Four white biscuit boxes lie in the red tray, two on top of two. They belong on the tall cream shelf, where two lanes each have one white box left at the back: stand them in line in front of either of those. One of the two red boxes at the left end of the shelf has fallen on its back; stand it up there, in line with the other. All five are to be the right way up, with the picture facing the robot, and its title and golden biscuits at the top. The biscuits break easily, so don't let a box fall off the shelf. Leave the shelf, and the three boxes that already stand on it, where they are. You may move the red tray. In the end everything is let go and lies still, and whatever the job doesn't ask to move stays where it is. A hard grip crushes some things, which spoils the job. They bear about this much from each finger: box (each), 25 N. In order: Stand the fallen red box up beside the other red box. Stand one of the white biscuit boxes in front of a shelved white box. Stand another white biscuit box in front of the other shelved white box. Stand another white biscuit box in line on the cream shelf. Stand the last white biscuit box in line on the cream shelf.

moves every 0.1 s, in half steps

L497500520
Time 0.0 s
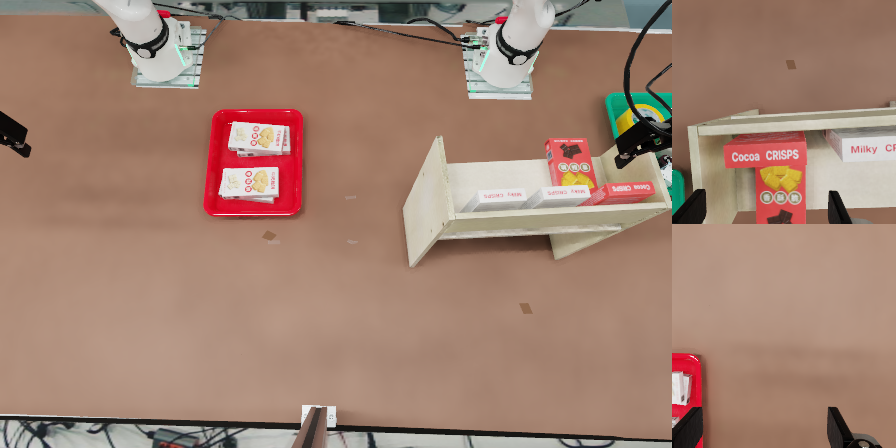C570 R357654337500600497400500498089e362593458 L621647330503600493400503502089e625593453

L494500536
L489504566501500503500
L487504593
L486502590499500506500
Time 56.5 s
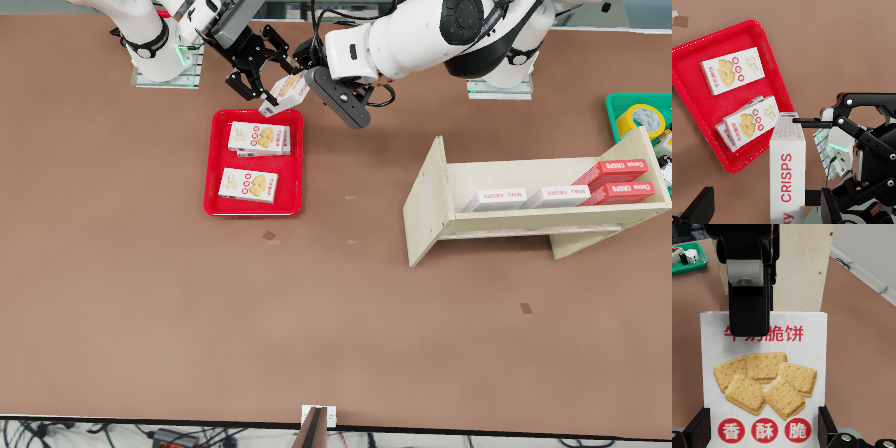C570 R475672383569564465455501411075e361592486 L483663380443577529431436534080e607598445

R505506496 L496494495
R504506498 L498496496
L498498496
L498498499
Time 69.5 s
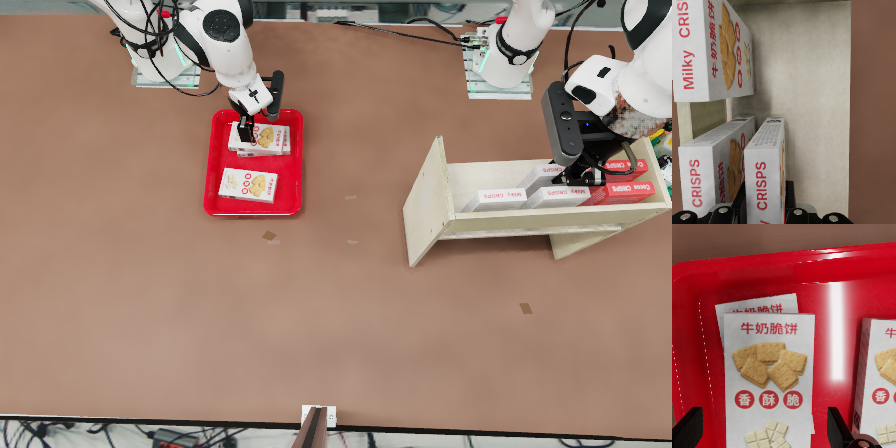C570 R443740404500600500491500400089e378594461 L595663335499600498498502600029e622593454

L504494498
R500510500 L503496499
R500520500 L502494501
R499536502 L502488501
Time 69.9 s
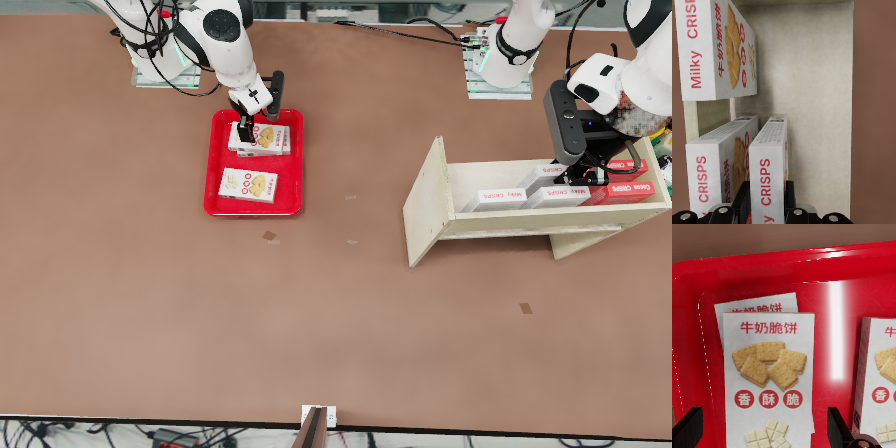C570 R442740404499600500491499400089e378594461 L595662334499600497498503600029e622593454

R499552502 L502482501
R504562500 L503466502
R512566503504500493500 L502454504
R517558503507500493500 L502460504
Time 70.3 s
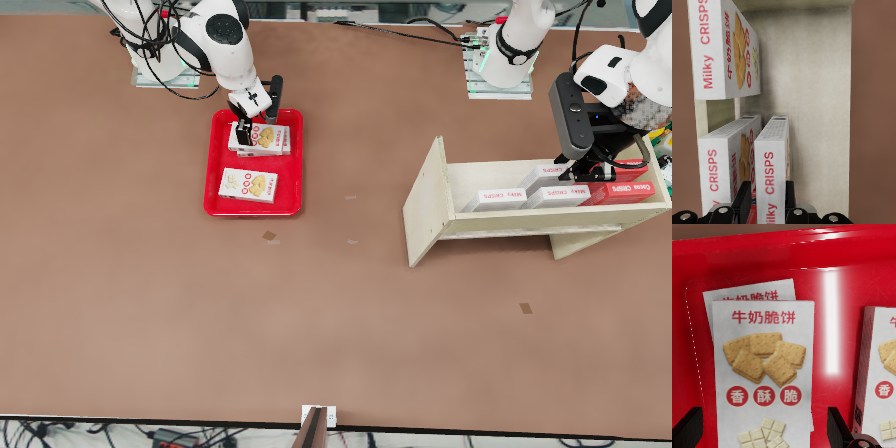C570 R440744404497600498491498400089e379595457 L595657334499600496498504600029e622593454

R518550504507500493500 L503460502
R520544503504500493500 L503466502
R521538501504500493500 L503470502
R521534501504500493500 L502474501
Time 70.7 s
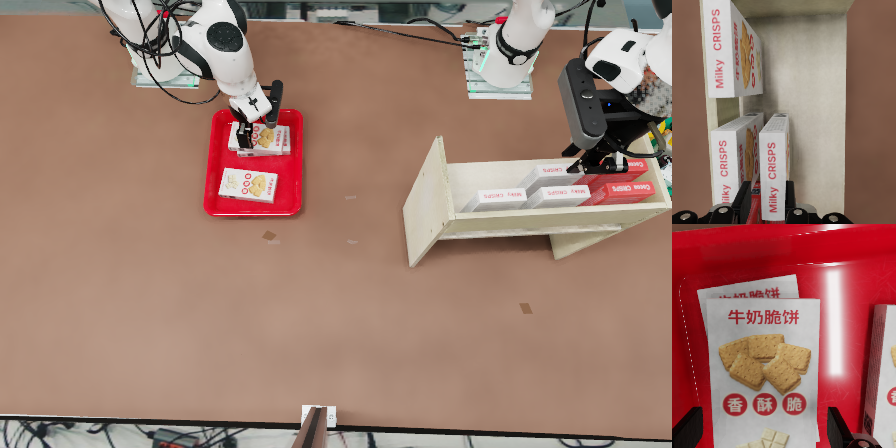C570 R440748404497600499490499401089e379596453 L596651334499600496498504600029e622593454

R521530501504498493500 L503482499
R522528499503498495500 L501486498
R522530499503498495500 L501488498
R523530500504500493500 L501488498
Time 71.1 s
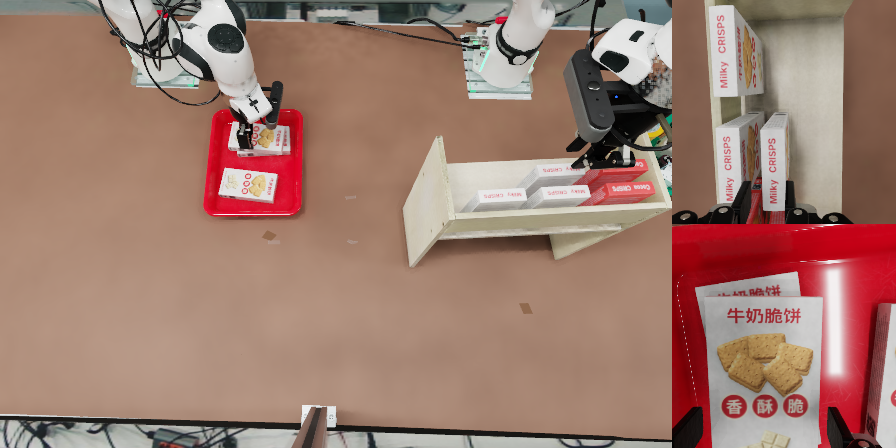C570 R440749405497600499490498400089e380596451 L596648335499600496498504600029e622593454

R524530499504500493500 L502486497
R523530498504500493500 L502490497
R523526498504498493500 L501496494
R524524499504498493500 L501502494
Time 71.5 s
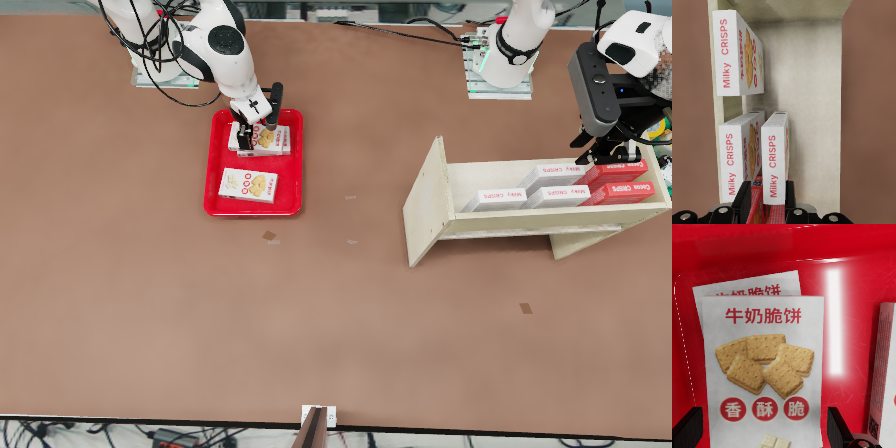C570 R440750405497600499490498401089e380597450 L596645335498600496498504600029e622593453

R524522499504498493500 L501506494
R524522499504498493500 L501508494
R519522500503500495500 L501508494
R513518501 L501508494
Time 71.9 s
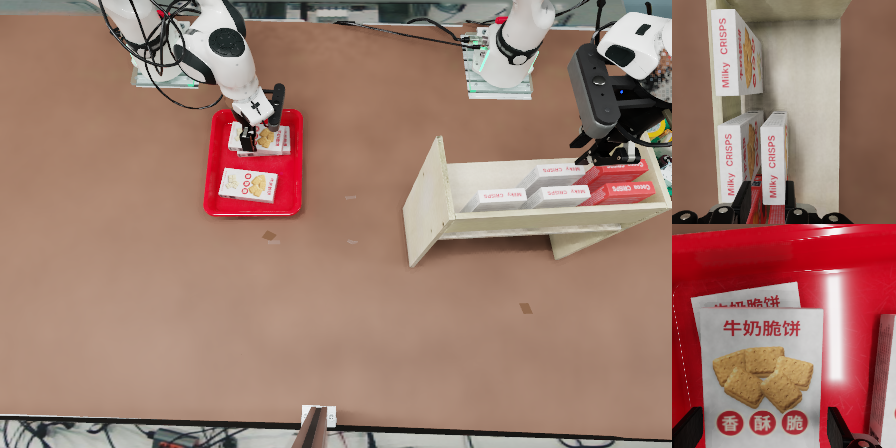C570 R442752404499600499491499400089e380598448 L596646335499600497497503600029e622593453

R508514503 L501504494
R503506502
hold
R497494501
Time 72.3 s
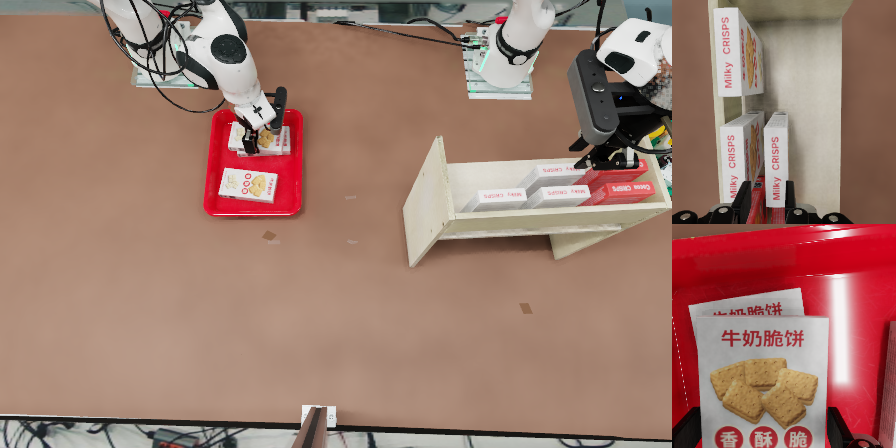C570 R443754404500600501490501400089e381599444 L596646334499600498497502600029e622594451

R497492501
R496492500
R496492500
R494492499
R494492499
R494492499
R494494499
R494494501
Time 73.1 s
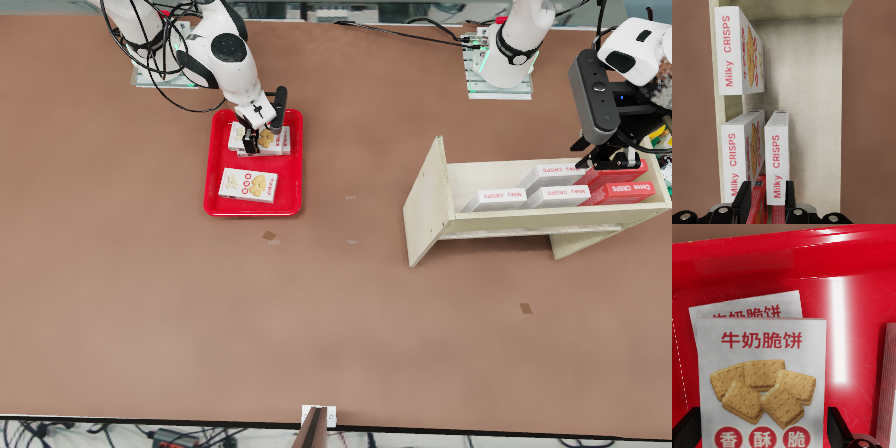C570 R443753404501600500490500400089e381599445 L596646334499600498497502600029e622594451

R493498503 L500500504
R492500505 L500500504
R494502506
R495502504
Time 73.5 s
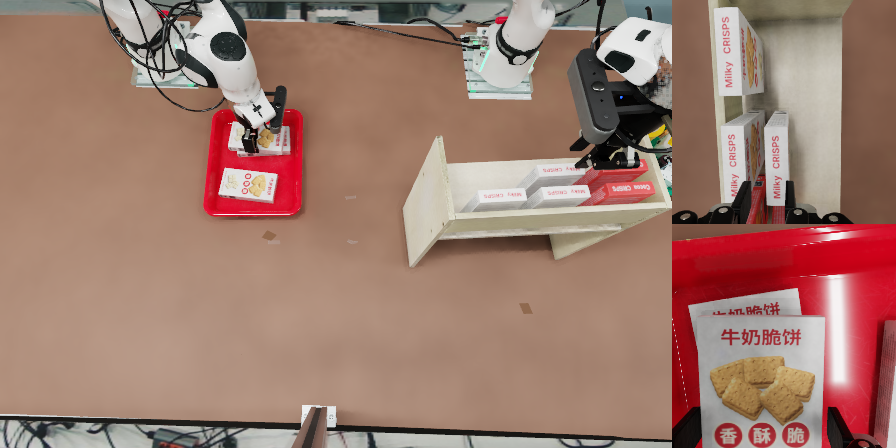C570 R443753404500600500490500400089e381598445 L596646334499600498498502600029e622594451

R498500503
hold
L501504503
L501504503
hold
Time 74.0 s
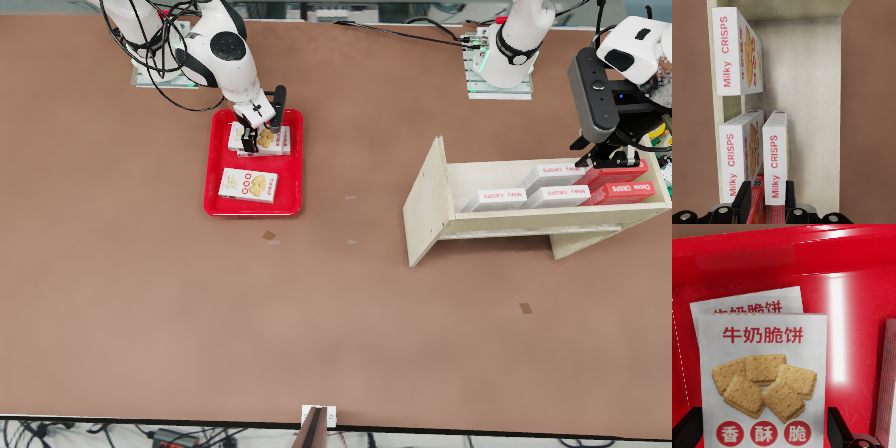C570 R443753404500600500490500400089e381598446 L596646334499600498498502600029e622594451

hold
hold
hold
hold
hold
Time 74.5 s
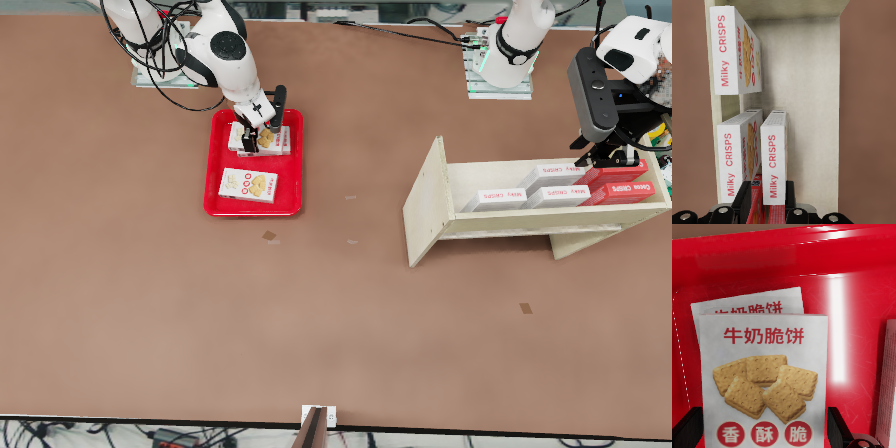C570 R443753404500600500490500400089e381598446 L596646335499600498498502600029e622594451

R498500499502500501486
R498500499502500501486
R498500499502500501487
hold
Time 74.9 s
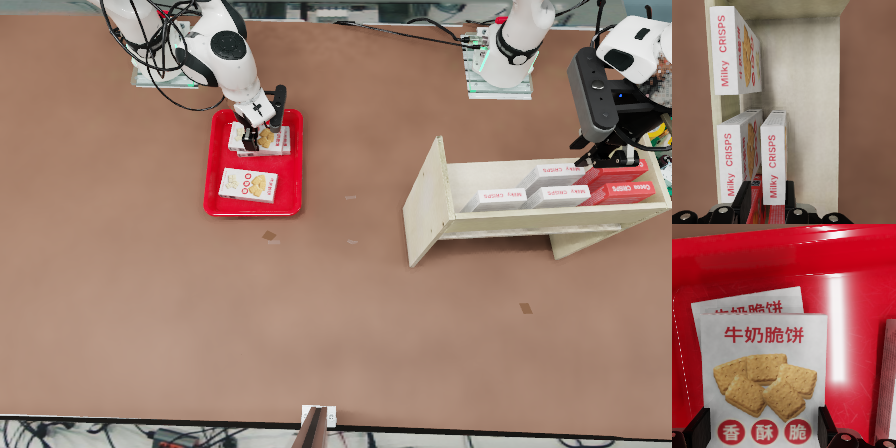C570 R442753405500600500490500400075e381598446 L596646335499600498498502600029e622594451

hold
hold
hold
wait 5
R504486500
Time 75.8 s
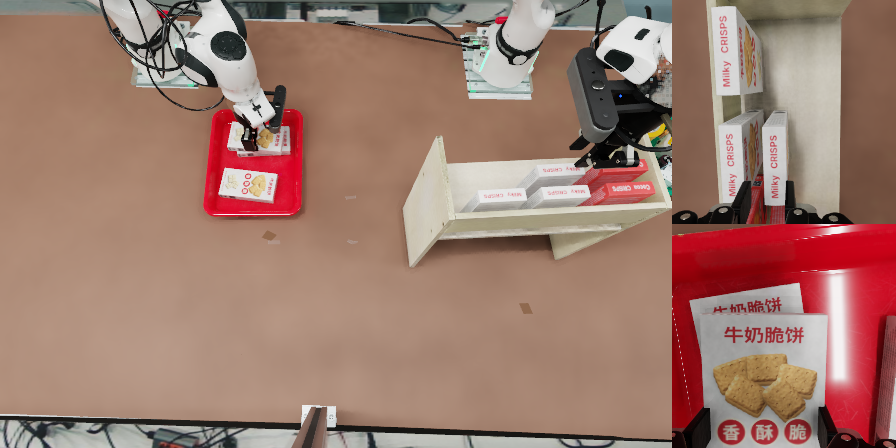C570 R442753405499600500490500401075e380598446 L596646334499600498498502600029e622594451

R504470500
R507442497
R506418494
R508398486494496499500
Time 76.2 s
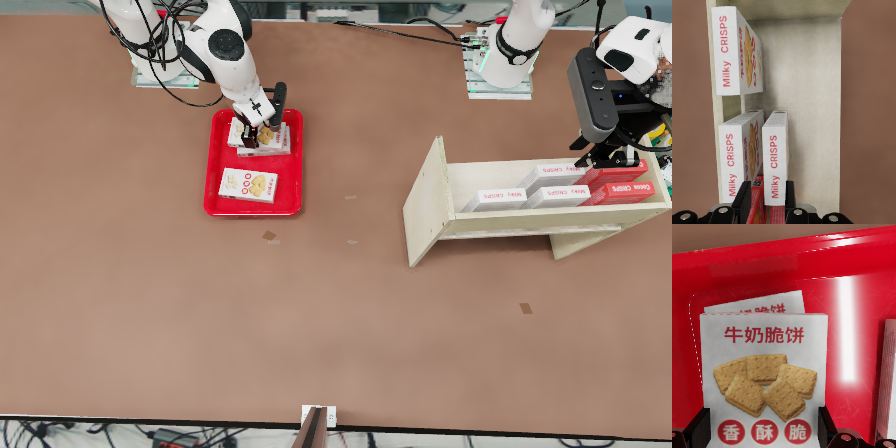C570 R443747405500600504489504401075e380596451 L596646334499600498498502600029e622594451

R512388481491496499500
R510398480490498501500
R512410481492498502500
R510442487493498500500
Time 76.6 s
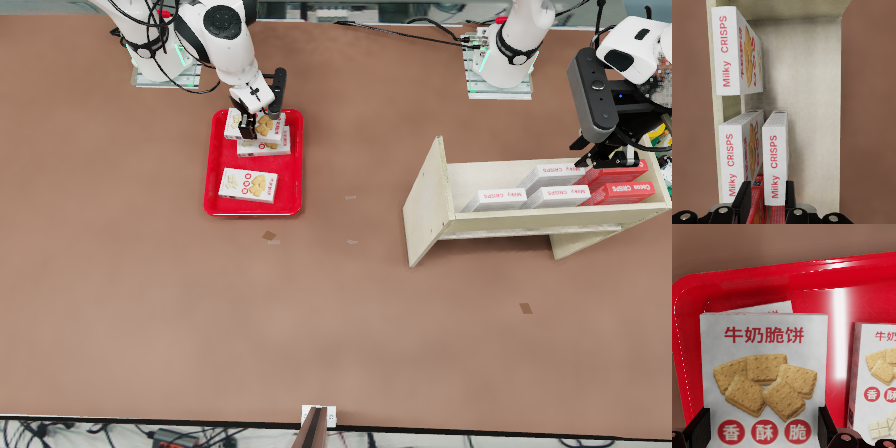C570 R445734403499600502490501401075e378593464 L596646334499600498498502600029e622594451

R510466492
R508484495
R506492499
R506494499
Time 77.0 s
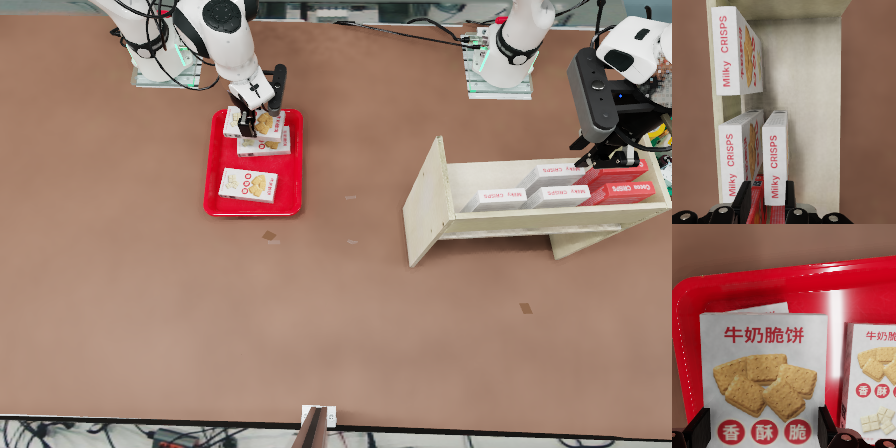C570 R445731403499600501490501400075e378593467 L596646334499600498498502600029e622594451

R506494499
R506494499
R505494496
R503494495
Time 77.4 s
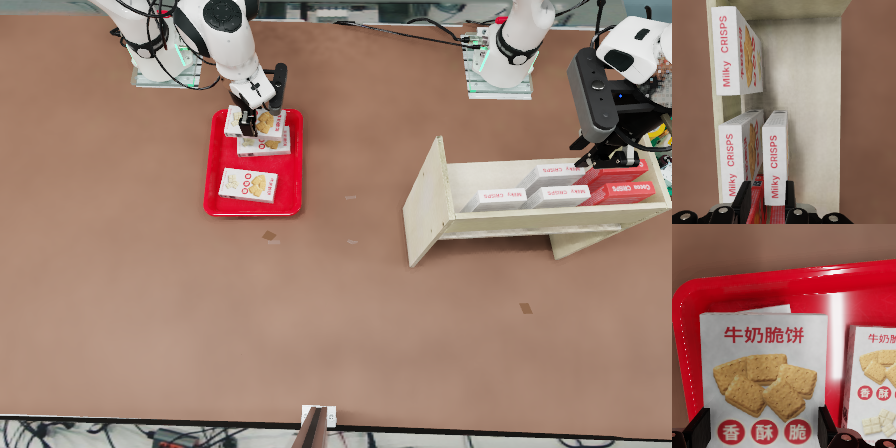C570 R446731403500600501491501400075e377593467 L596646334499600498498502600029e622594451

R501494494
R500496496
hold
hold
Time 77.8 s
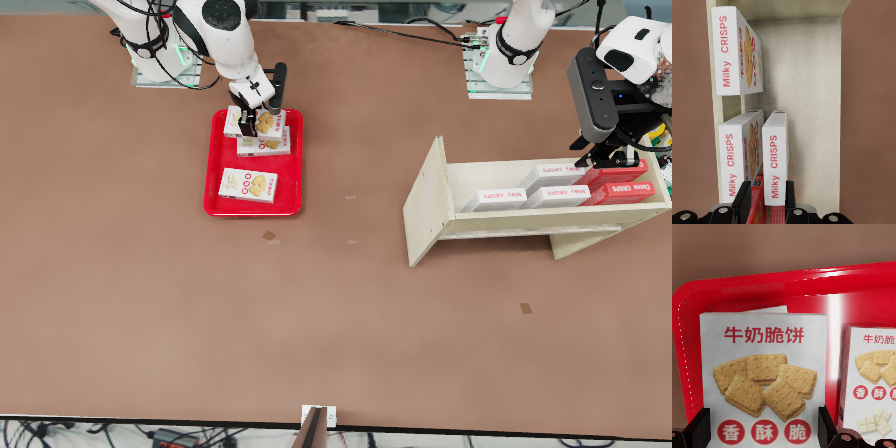C570 R446730402500600500491500400075e377593468 L596646334499600498498502600029e622594451

hold
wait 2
R504494498499502494500 L479500508503494502540
R508484495499504490500 L459500517508488505540
R511472490495506485500 L432500526514478508540
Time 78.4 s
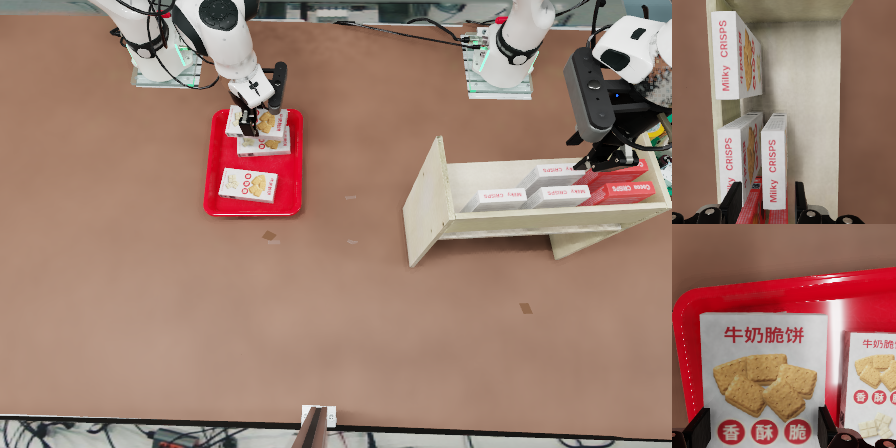C570 R447729402504600501489501401075e377593469 L594646335499600498496502600049e622594451

R510464487492508483500 L411500536519472512537
R506466490491508485500 L412498532519474512525
R503466492491508485500 L408496530519472512512
R501466494492508483500 L406494529520470513500
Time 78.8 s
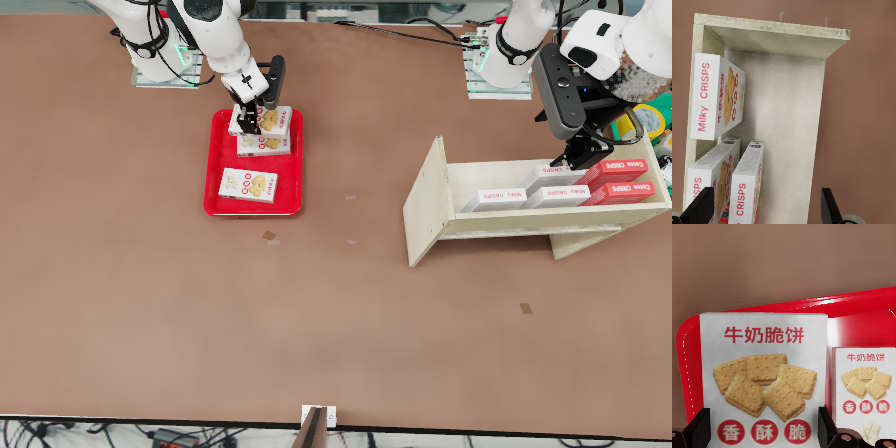C570 R451723400513599497485500401075e375592474 L582647341494600504484495599080e620594451

R501466491490508482500 L401492530522468514500
R498474492492508486500 L420492523520476510500
R498476492492508486500 L418492522520476510500
R500474493492508486500 L413492526521474511500
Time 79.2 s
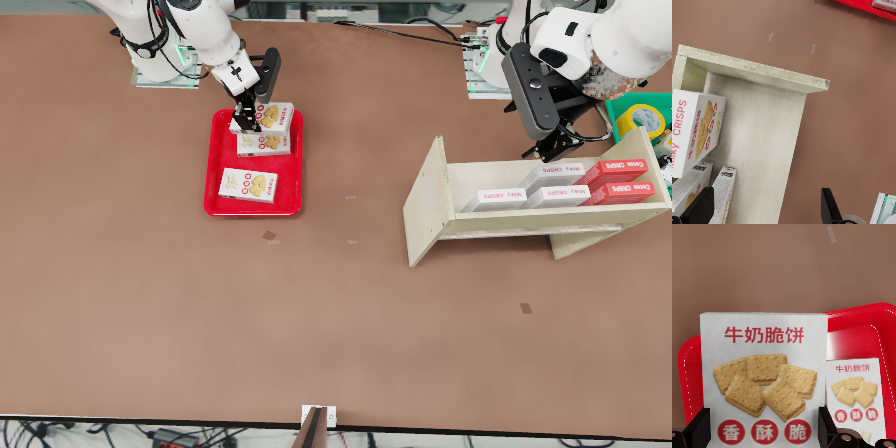C570 R453718398523597494481498402075e373592479 L570647346489599510473487595080e619594449

R504470490492508483500 L403492531522470514500
R500476493494508487500 L419492525519476512500
R500476493494508487500 L419490525520476510500
R501474494493508484500 L415490527521474511500
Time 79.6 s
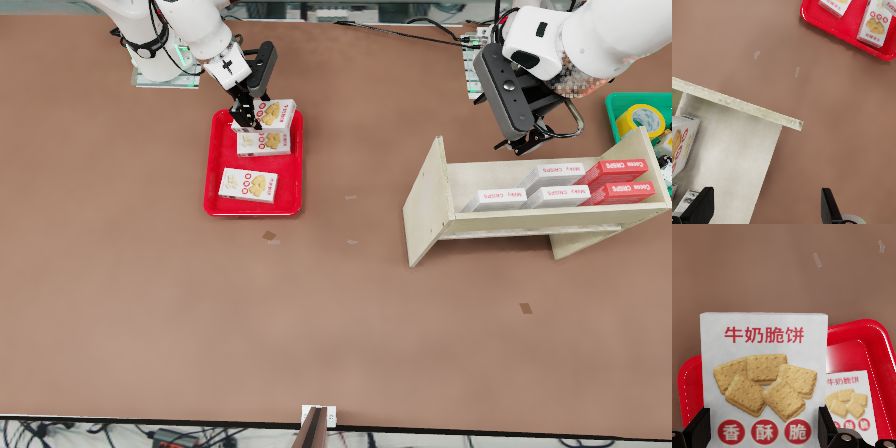C570 R455713396531594490477497403075e371592482 L559647350482597515463479590080e617595447

R504470493493510481500 L404488532523472512500
R500478496494508487500 L420490526521476511500
R499476494494508487500 L418490526521476511500
R501474494492508486500 L415490527521474511500
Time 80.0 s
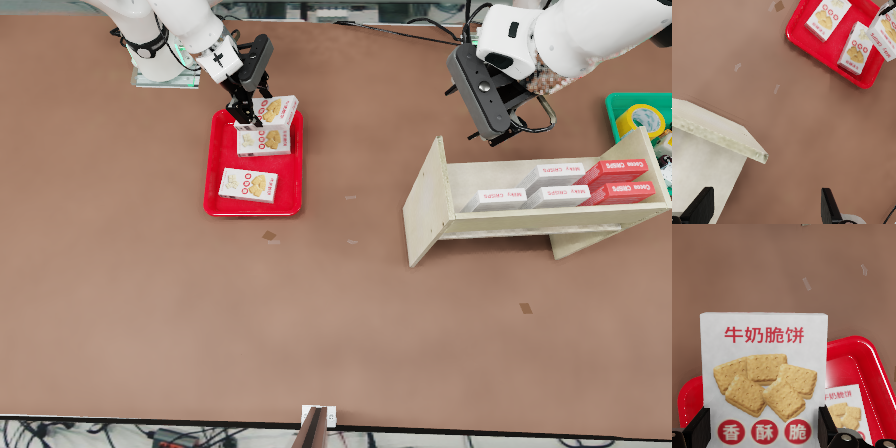C570 R457708395540591486473497404075e369592484 L547647355476595521454470583080e616596446

R504470490492510483500 L404488529523472512500
R500478493494508487500 L418490522517476511500
R500476496494508487500 L415490520517476511500
R501474494495508485500 L411490522519474512500
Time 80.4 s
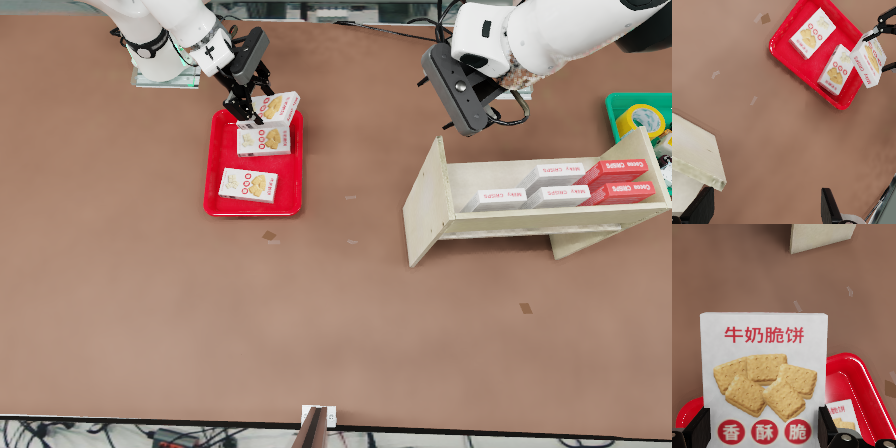C570 R459703393547586481469496405075e366592486 L536647359469592524446462575080e615596445

R505470492495508482500 L400492527522470514500
R501478494496508488500 L418494522519476512500
R503478492494508487500 L417496523519476512500
R503476492495508485500 L415496527519474512500
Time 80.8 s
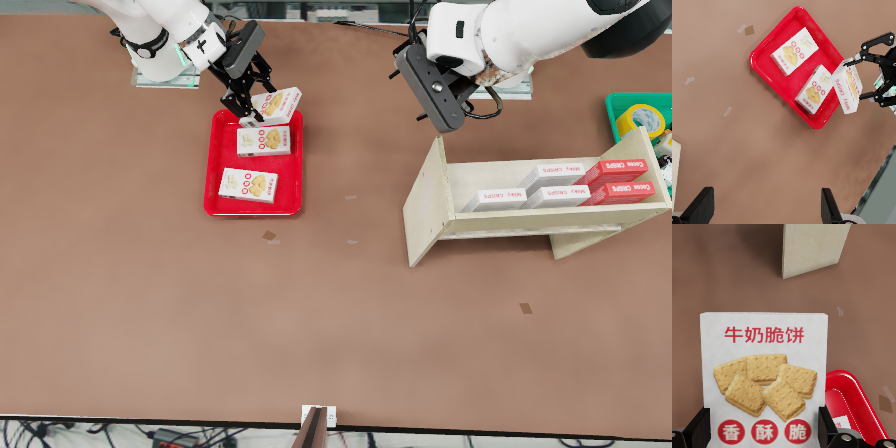C570 R461698391554581477465497406075e364592487 L524646363461588527440454566080e613596445

R505470492495508482500 L404496532520470513500
R503478492496508488500 L421496528518476509500
R506472490494508487500 L420498530520476510500
R512466489493508484500 L416498532521474511500
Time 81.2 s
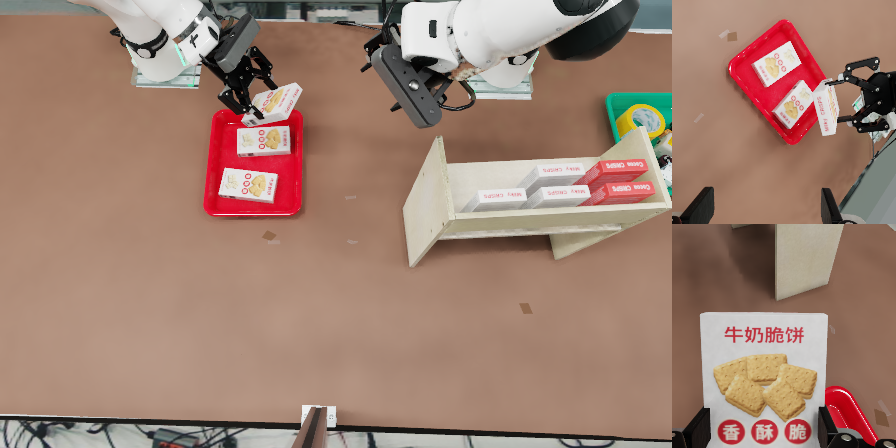C570 R462693390560575472461497408075e361592487 L513646367455584528436447555080e612596446

R516460486493508481500 L406498533522470514500
R515466488495506485500 L424498528518476509500
R521460482497506486500 L424510530516478508500
R528452478497508486500 L423518532516480508500
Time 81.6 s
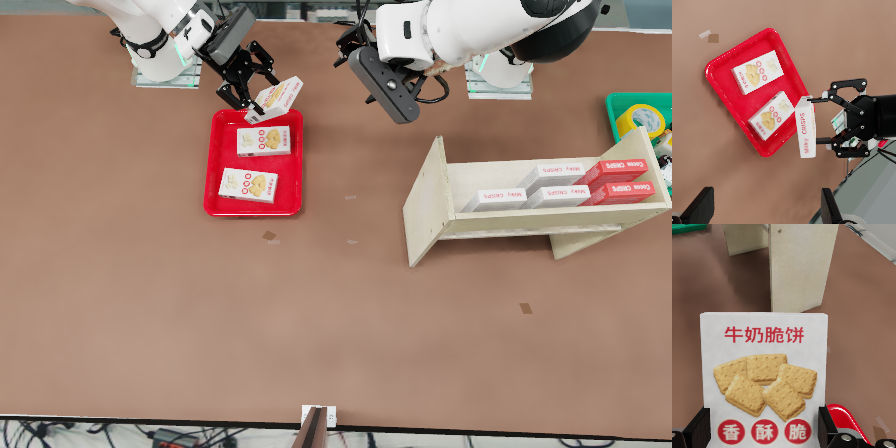C570 R465688389565569469458499409075e359593487 L502647371448581528433441545080e611596446

R534444472495508485500 L414526536517480511500
R529454476496506488500 L430522529515484507500
R531458477497504493500 L438532527513488506500
R529464476 L447534521510492504500
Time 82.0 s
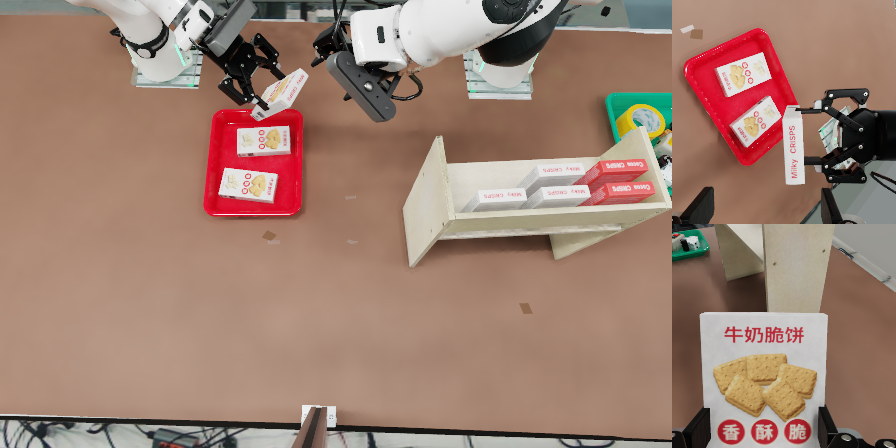C570 R469680387569564466456499410075e359593487 L492653376445579528432438539080e609597447

R529468476 L451536519510494504500
R528474478 L453532518510494504500
R522484481 L461522513510494504500
R519492481 L465516511507494504500
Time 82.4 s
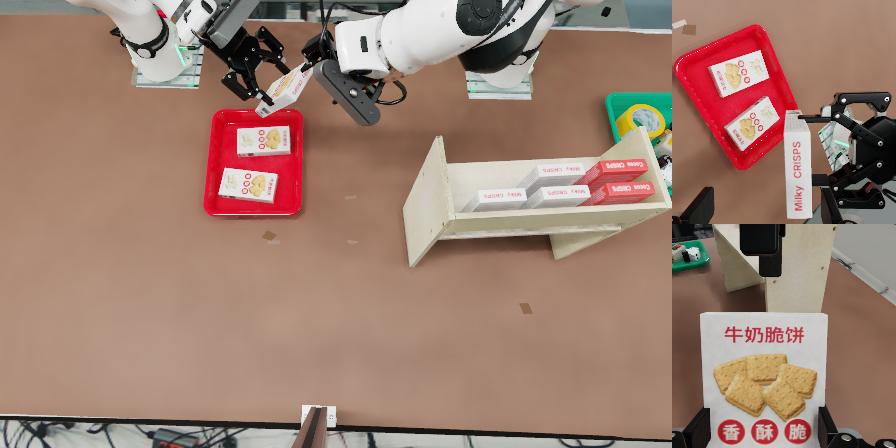C570 R472674385569563465455499411075e359593487 L488659378444578528431438538080e608597446

R517496480 L469512509507494504500
R514498481 L472508511507494504500
R516500482 L473508509508496503500
R516502482 L473508509508496503500
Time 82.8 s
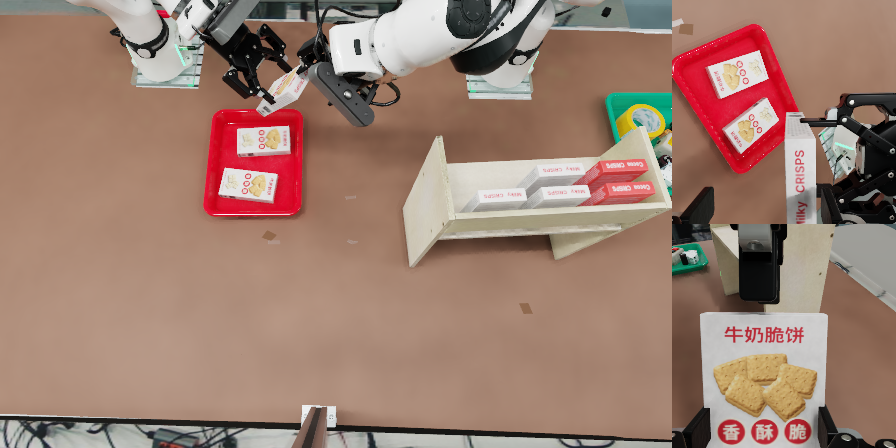C570 R473672384569562464455498411075e359593487 L485661379444578528431438538080e607597446

R518502483 L474508507508496503500
R518504483 L472508506508494503500
R515506483505500503500 L477504507508494503500
R514510485505500503500 L481500504508496503500
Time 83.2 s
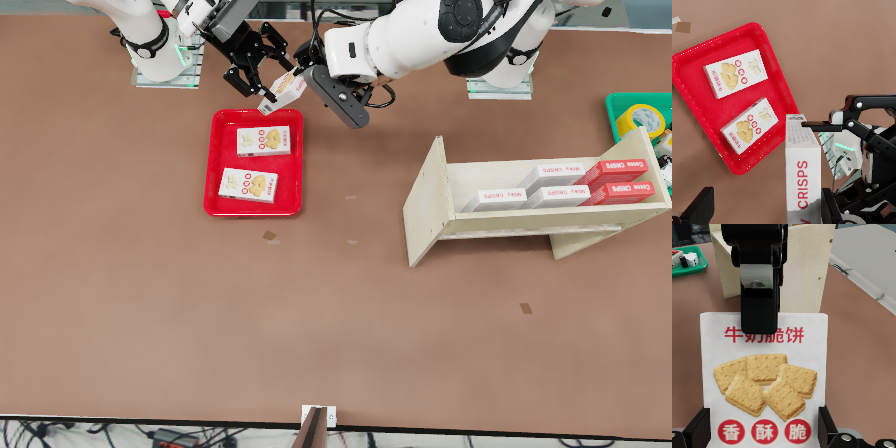C570 R474670384569562463455498411075e360593487 L484663380444578528431438538080e606598445

R511514486505500503500 L483496504507496504500
R511516486505500503500 L485494502507496504500
R511516486505500503500 L485494502507496504500
R511516486505500503500 L485492502507496504500
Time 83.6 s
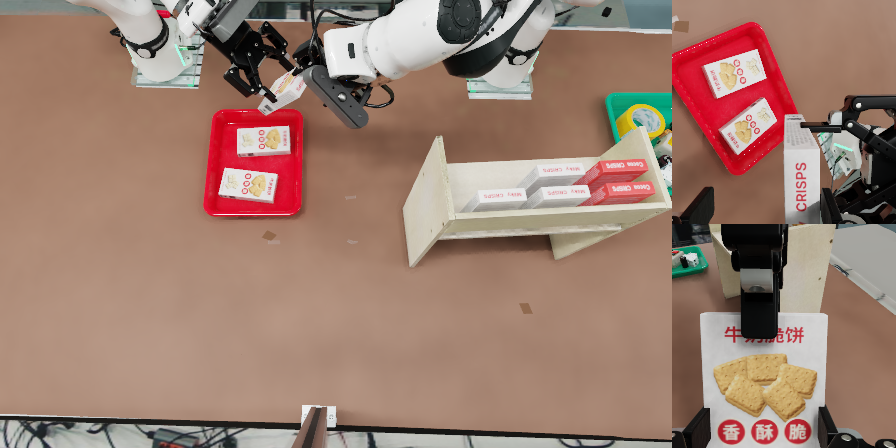C570 R474670384569562464455499411075e360593487 L483663380444578528432437537080e606598445

R511516486505500503500 L487494501506496501500
R510514487 L491496499506496501500
R508510491 L495494497
R505504496 L496494495
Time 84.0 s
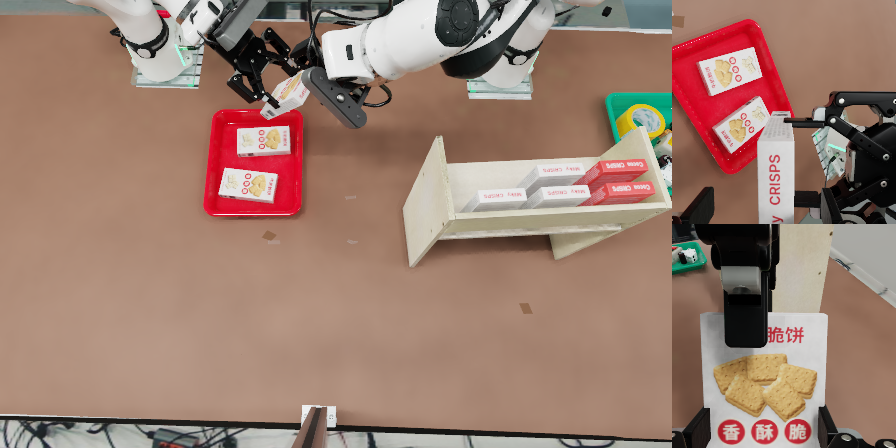C570 R475673382569564465455500411075e362592485 L482663381443577529431436534080e606598445

L499494494
R498496503 L498496496
R497494505
R495496504
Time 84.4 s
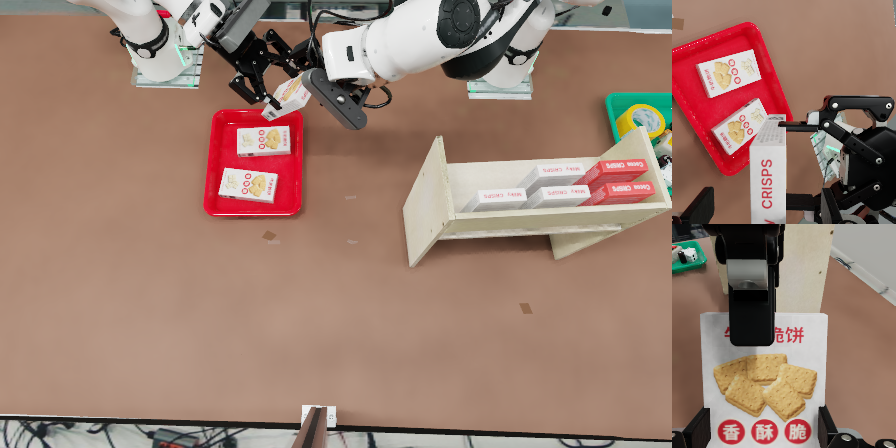C570 R476673382568564465455500411075e363592484 L482663380442576529432435533080e606598444

R495496504
R495496504
R495496504 L502500504
R495496504 L502500504
R495496504 L502500504
R495496504 L503500502
R495496504 L503500502
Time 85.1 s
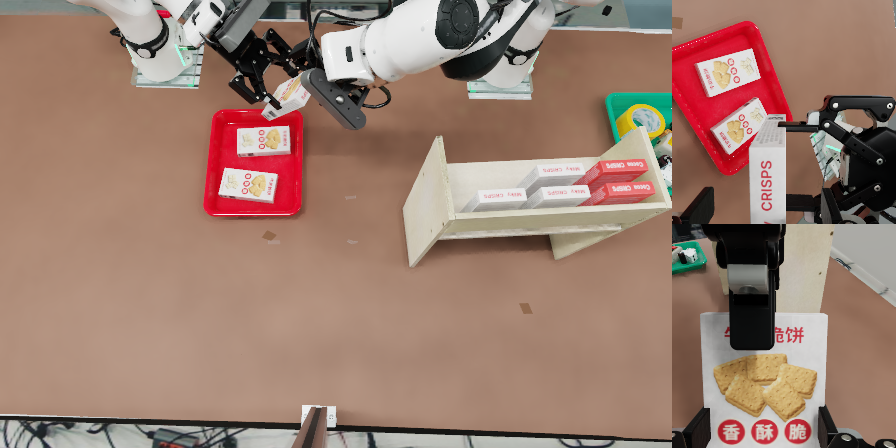C570 R476672382569564465455500411075e363592484 L481663380442576529432435533080e606598444

R495498504
R495500504
R495504504
R495506504
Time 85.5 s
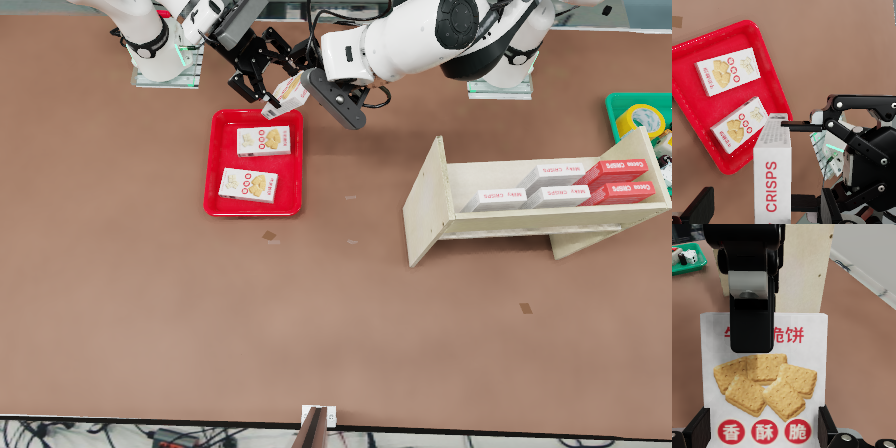C570 R476672382569564465455500411075e362592485 L481663380442576530432435533080e606598444

R495504504
R498502503
hold
hold
